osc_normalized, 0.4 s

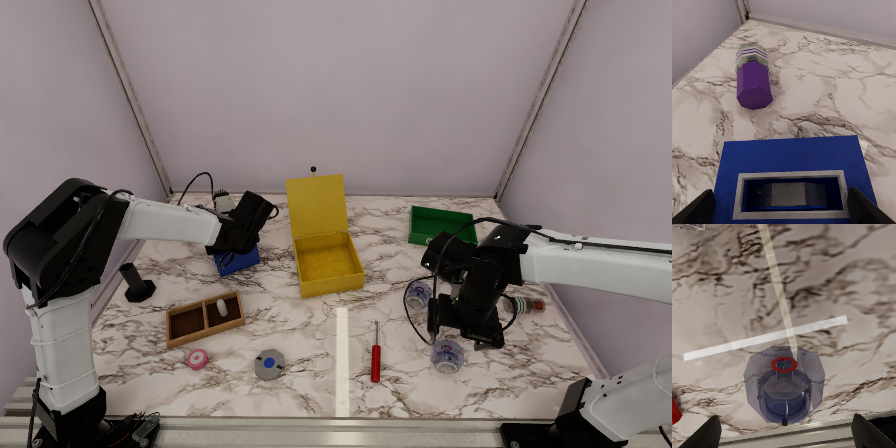R 157 -237 85, 0 1 -100, -24 -97 -1, 81. L 444 276 92, 71 46 -53, 50 -86 -8, 80. Camera -163 4 643, 76 -1 -65, 0 -100 2

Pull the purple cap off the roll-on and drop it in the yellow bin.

[0.000, 0.000, 0.000, 0.000, 0.000, 0.000, -0.71, 0.160, 0.175, 0.110, -0.146, 0.207, 0.058, -0.91]
